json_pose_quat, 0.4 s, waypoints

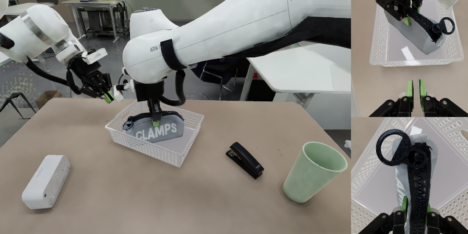R 522 79 69, -1 1 -100, 96 30 0, 26. L 594 251 110, -26 -58 -78, -91 41 0, 10. Camera 20 10 484, 78 -1 -62, 0 -100 2
{"right": {"position": [0.522, 0.079, 0.069], "rotation": [0.004, -0.593, -0.805, -0.001], "gripper": 0.026}, "left": {"position": [0.594, 0.251, 0.110], "rotation": [0.281, 0.512, -0.791, 0.182], "gripper": 0.010}}

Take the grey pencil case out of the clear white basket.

{"right": {"position": [0.523, 0.078, 0.102], "gripper": 0.000}}
